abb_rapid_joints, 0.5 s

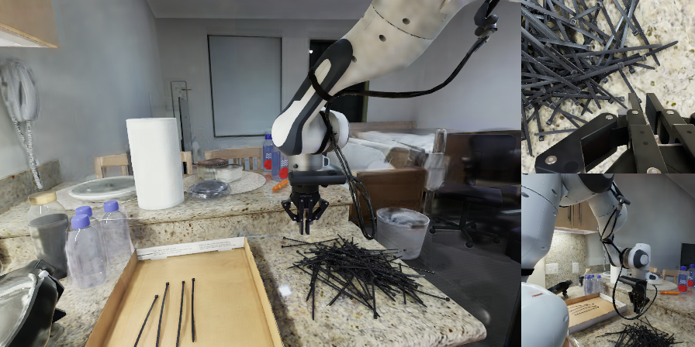R joints 10 14 -10 -120 7 131 17, 556 6 91, -7 4 -100, 36 93 2, 12. Camera 21 402 426, 87 -43 -25, -44 -90 -2
MoveAbsJ [9.6,14.1,-10.0,-120.5,6.6,130.8,17.2], vmax, fine, tool0;
g_MoveTo 12.4;

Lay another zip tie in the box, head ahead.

MoveAbsJ [5.4,13.0,-13.5,-122.5,4.7,133.5,11.5], vmax, fine, tool0;
g_MoveTo 13.6;
